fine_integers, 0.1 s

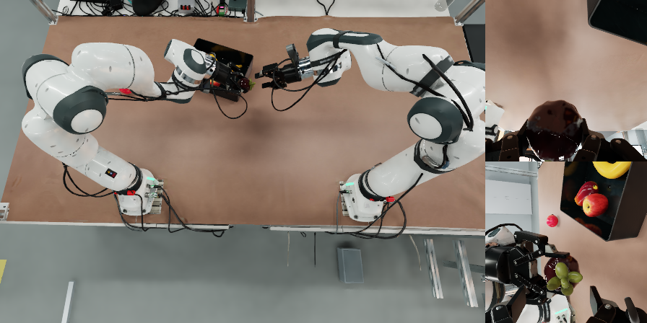R 400 -31 264, 0 91 -42, 0 -42 -91, 78. L 401 28 231, 1 -76 -64, 100 1 0, 57. Camera -206 13 1176, 27 2 -96, 3 -100 -1
39999,-3138,26385,-20066,-71,14,7763,40120,2760,23066,16925,17115,-7849,5733

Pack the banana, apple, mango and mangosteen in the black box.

40288,1266,23855,-20097,-104,84,7808,40127,2759,23063,16930,17104,-7855,1729
